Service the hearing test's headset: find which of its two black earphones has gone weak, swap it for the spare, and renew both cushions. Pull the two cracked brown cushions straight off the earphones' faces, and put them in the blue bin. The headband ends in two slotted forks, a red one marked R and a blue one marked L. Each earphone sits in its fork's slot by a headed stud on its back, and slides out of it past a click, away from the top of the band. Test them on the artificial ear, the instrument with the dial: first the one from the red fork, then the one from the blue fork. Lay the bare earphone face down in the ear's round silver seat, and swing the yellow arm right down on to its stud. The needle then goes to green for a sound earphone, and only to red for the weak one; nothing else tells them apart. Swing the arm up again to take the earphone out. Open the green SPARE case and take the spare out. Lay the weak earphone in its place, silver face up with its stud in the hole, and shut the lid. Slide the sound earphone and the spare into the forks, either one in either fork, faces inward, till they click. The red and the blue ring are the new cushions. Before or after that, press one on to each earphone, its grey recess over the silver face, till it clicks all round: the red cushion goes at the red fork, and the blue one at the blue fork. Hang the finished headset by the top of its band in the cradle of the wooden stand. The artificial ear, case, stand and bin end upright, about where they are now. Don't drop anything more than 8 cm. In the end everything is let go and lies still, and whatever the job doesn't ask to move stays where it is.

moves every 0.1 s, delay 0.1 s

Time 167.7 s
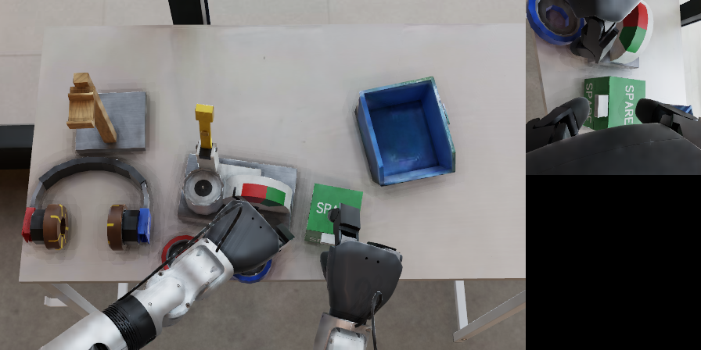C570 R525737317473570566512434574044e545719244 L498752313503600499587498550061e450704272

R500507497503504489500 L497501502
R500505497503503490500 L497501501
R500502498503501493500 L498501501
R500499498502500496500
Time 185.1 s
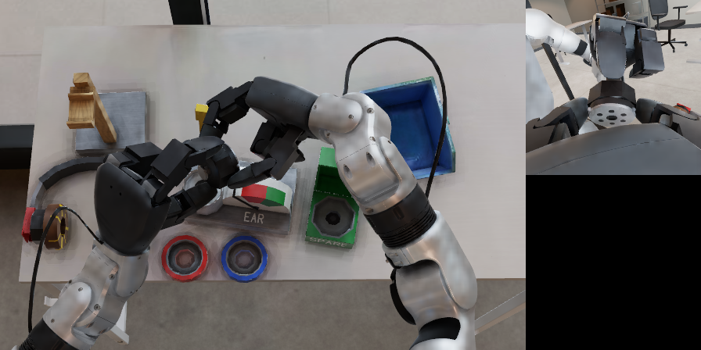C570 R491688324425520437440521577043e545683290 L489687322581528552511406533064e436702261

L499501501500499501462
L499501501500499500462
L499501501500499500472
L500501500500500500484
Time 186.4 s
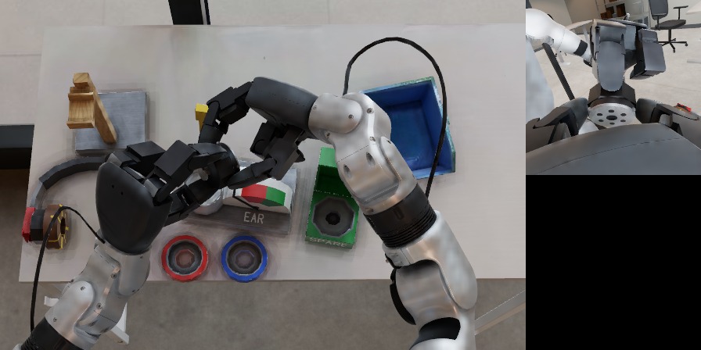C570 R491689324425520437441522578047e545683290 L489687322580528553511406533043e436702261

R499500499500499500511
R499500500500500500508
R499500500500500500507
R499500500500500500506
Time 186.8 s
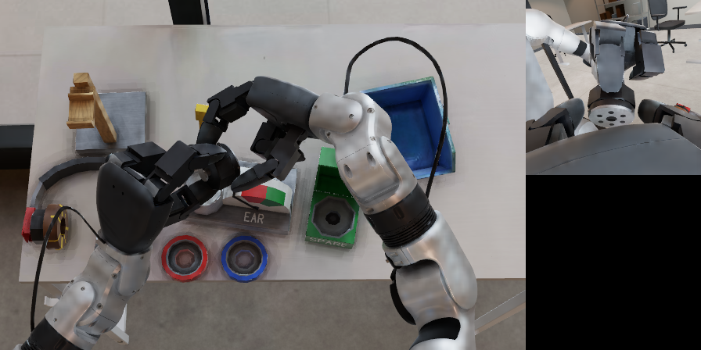C570 R491689324425520437441521578052e545683290 L489687322580528553511406533043e436702261

R499500499500500500506
R499500499500500500505
R500500500500500500505
R500500500499500500505
R506499504499500500505 L500506499498500504490
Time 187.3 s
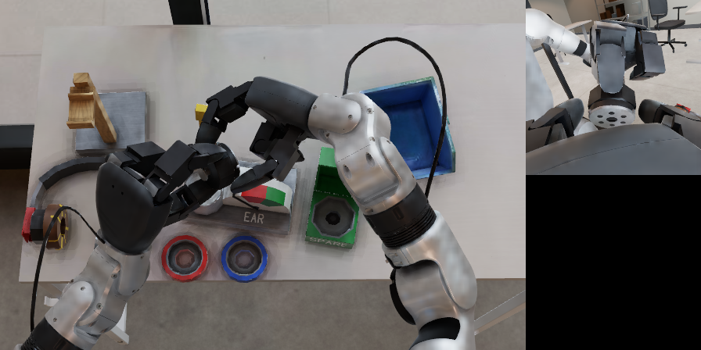C570 R491689324425520437441521578053e545682290 L489687322580528553511406533043e436702261

R510497508500500500505 L500512499495500508490
R516496513501500500505 L500520499492500514490
R520496516501500500505 L501526498490500517490
R515498511500500499505 L500529498489500519490
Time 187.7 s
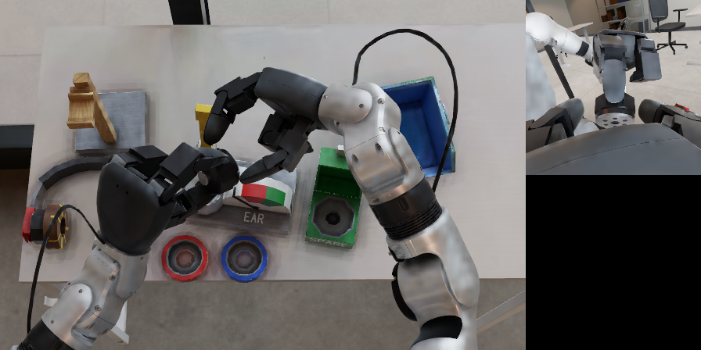C570 R495687327425518436440521577053e545681291 L489693322575543550523412541043e435701260

R508501506500500498505 L501530498489500519490
R503503502500500498505 L500530499489499519490
R502502501501501499505 L500529499489499519490
R501501501501500499505 L499529499489500520490
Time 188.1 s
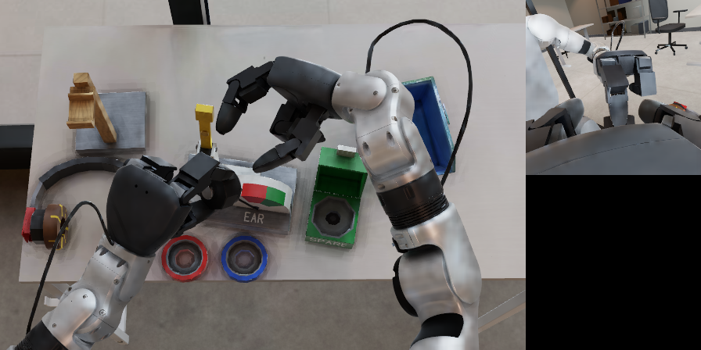C570 R497687329425518436440521577053e545679291 L489704321563566541541426554043e434699261

R501501501501500499505 L499529499489500520490
R502502501500501499505 L499530500489500520490
R501501500500500499505 L498531501489499520490
R500501500500500499505 L498531501489499520490
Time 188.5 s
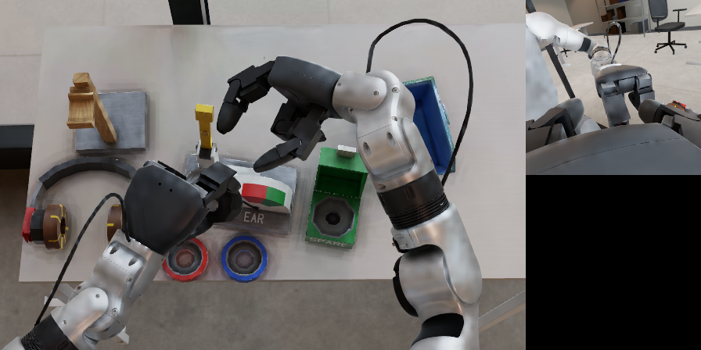C570 R497686329425519436440521577053e545679291 L489714320546584529557447562043e434698264

R501501501500500499505 L497531500489499520490
R500500500500500500505 L497531501489499520490
R500499500500500500505 L497530501490498519490
R500499500500500500505 L497520501493498513490
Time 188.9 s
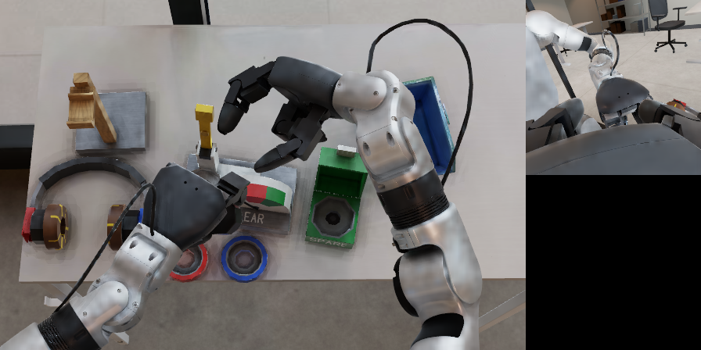C570 R497687329425520436440522577053e545679291 L489725320526595516567470568043e437697268

R500500500500500500505 L496517501494499512490
R500500500500500500505 L497515502495499511490
R500500500500500500505 L498516503495499511490
R500500500500500500505 L498513502496499509490
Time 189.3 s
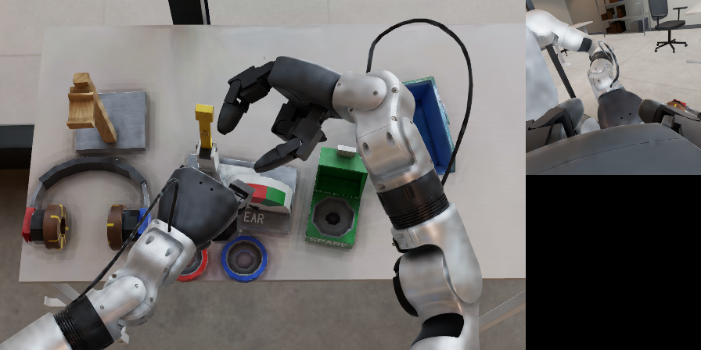C570 R497687329425520436440522577053e545679291 L489731319513599507570486570043e440698271

R500500500500500500505 L497510503497500508490
R500500500500500500505 L498508503498500507490
R500500500500500500505 L498508503498500507490
R500500500500500500505 L499508502498500506490
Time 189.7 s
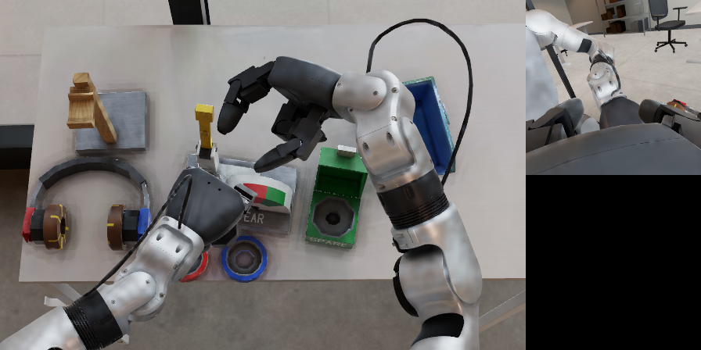C570 R497687329425520436440522577053e545679291 L489734319507600502571494571043e442698272

R500500500500500500505 L498507503498499506490
R500500500500500500505 L499504503499499505490
R500500500500500500505 L499501504501499503490
R500500500500500500505 L499499504
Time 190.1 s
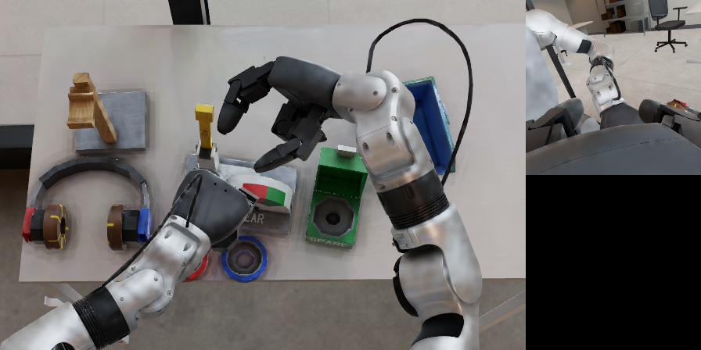C570 R497687329425520436440522577053e545679291 L489737319502600499570499571043e443698273

R500500500500500500505 L499498504
R500500500500500500505 L499499503
R500500500500500500505 L499499503
R500500500500500500505 L499498503
R500500500500500500505 L500499502
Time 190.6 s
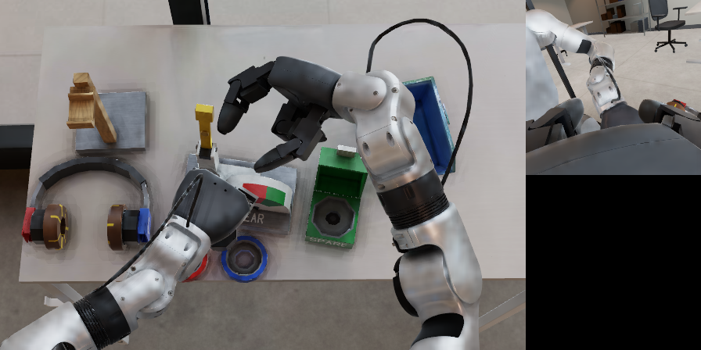C570 R497687329425520436440522577053e545679291 L488737319501600500570499571043e443698273

R500500500500500500505
R500500500500500500505
R500500500500500500505
R500500500500500500505
R500500500500500500505 L506504496
R500500500500500500505 L511508491
R500500500500500500505 L514512488500500501490
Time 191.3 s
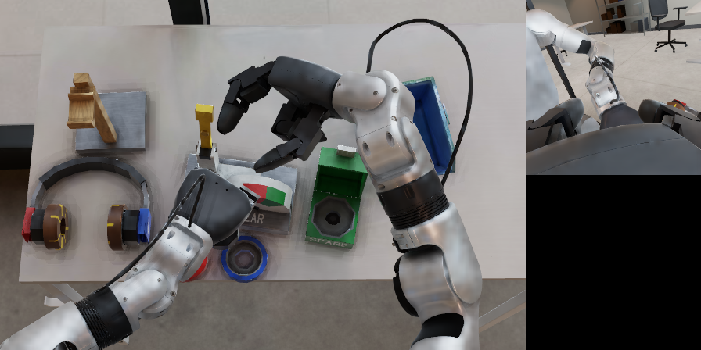C570 R497687329425520436440522577053e545679291 L490737319501600501570498571043e444699273

R500500500500500500505 L512512488
R500500500500500500505 L511511489
R500500500500500500505 L507510491500500501490
R500500500500500500505 L506509492
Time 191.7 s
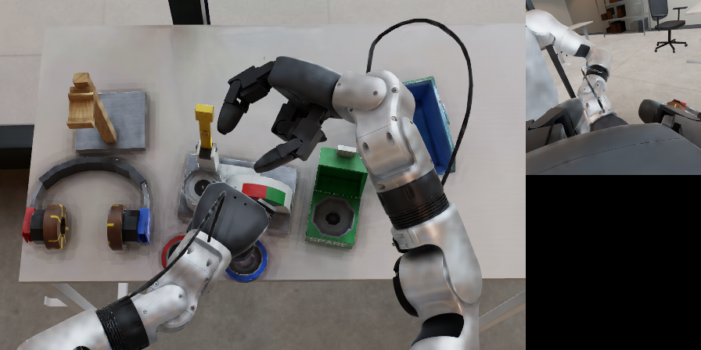C570 R497687329425520436440522577053e545679291 L495741315501600502570498571043e447702273

R500500500500500500505 L505508493
R500500500500500500505 L503506494
R500500500500500500505 L501507496
R500500500500500500505 L500509497
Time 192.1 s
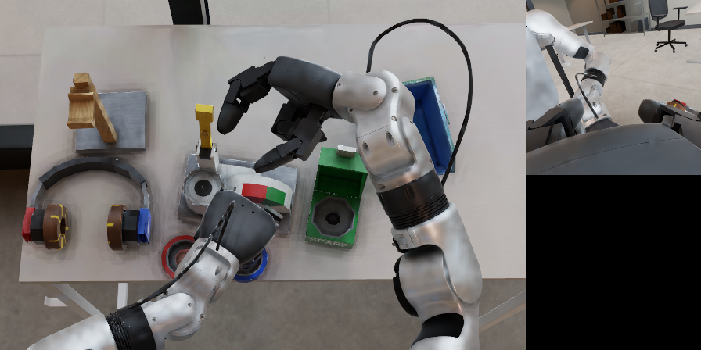C570 R497687329425520436440522577053e545679291 L496742314500600503570498571043e449703272

R500500500500500500505 L500511497
R500500500500500500505 L500508496
R500500500500500500505 L500505496
R500500500500500500505 L500504497
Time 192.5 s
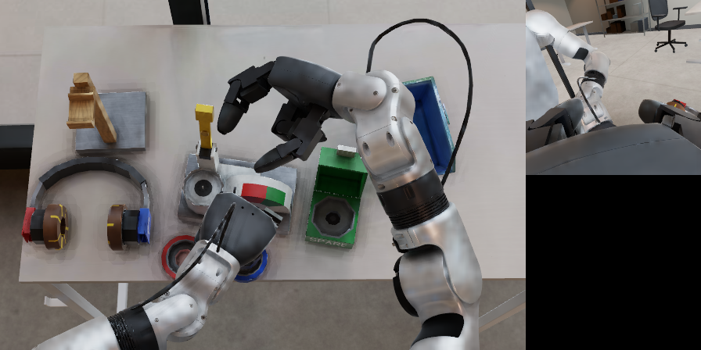C570 R497687329425520436440522577053e545679291 L496744314500600503570498571043e449704272

R500500500500500500505 L500503497
R500500500500500500505 L500503497
R500500500500500500505 L501502497
R500500500500500500505 L501501498
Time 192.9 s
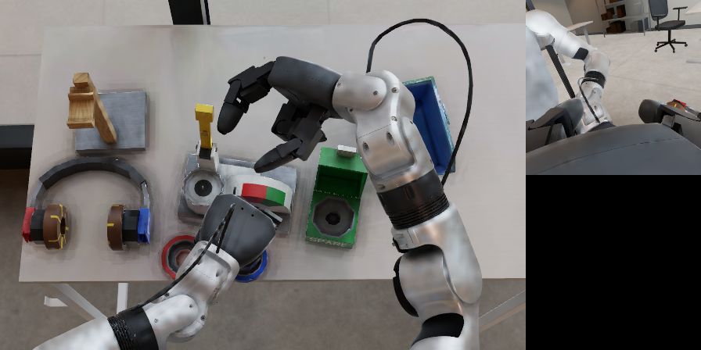C570 R497687329425520436440522577053e545679291 L496745314500600502570499571043e449704272

R500500500500500500505
R500500500500500500505
R500500500500500500505
R500500500500500500505 L501501499
R500500500500500500505 L500502499
R500500500500500500505 L500503499
R500500500500500500505 L500503500
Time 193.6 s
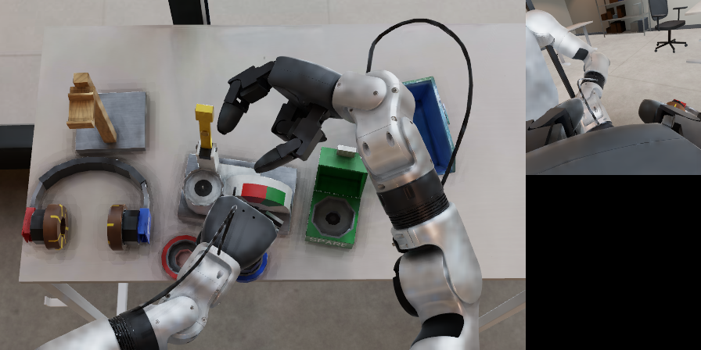C570 R497687329425520436440522577053e545679291 L496745313500600501570499571043e449704272

R500500500500500500505 L499503500
R500500500500500500505 L499504500
R500500500500500500505 L499504500
R500500500500500500505 L499504501
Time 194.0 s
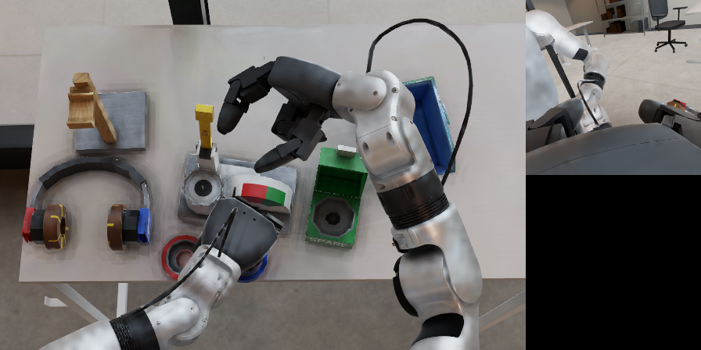C570 R497687329425520436440522577053e545679291 L497746313501600502570498571043e450704271

L498506500
L497507499
L497510498
L496512496
